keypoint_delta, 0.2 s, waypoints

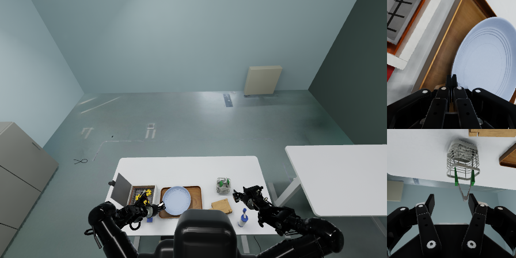R 266 1020 455, -20 65 73, -96 1 -27, 61. L -223 1201 414, 41 82 41, 70 -57 44, 4. Camera 1239, -1 72 69, 100 2 0

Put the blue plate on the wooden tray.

R501501499504498503495498500 L503503500511489510488508496
